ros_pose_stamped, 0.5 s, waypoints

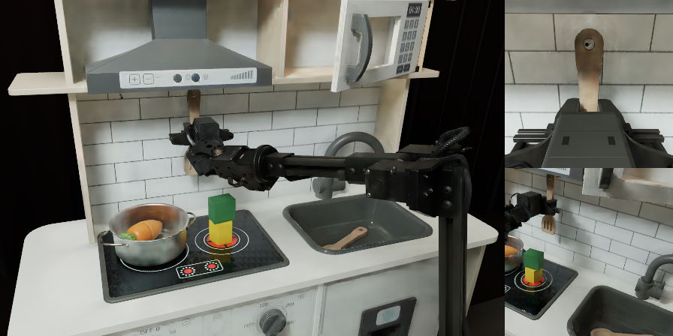R 470 123 172, 100 -7 -1, -7 -100 0, 15. Camera -196 334 391, 83 -40 -38, -42 -91 3
pose: {position: {x: 0.4697, y: 0.1232, z: 0.1725}, orientation: {x: 0.710, y: -0.023, z: 0.703, w: 0.024}}
gripper: {position: 0.0154}

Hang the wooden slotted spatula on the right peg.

pose: {position: {x: 0.4846, y: 0.1225, z: 0.1698}, orientation: {x: 0.703, y: -0.013, z: 0.711, w: 0.020}}
gripper: {position: 0.0000}
